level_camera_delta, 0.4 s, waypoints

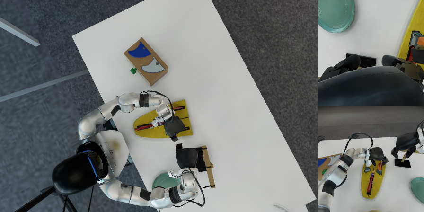R 106 858 -192, -5 97 -24, -29 22 93, 35, tips -24 60 122, -25 110 123, -53 48 55. L 63 939 -76, -7 98 -21, 29 -18 -94, 40, tips 27 56 122, 30 112 119, 58 47 55. Camera 1049, 0 100 4, 100 0 0

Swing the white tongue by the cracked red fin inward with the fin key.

R500500500500500500497t500499500i500501500 L498520496500499501506t500501500i500500500
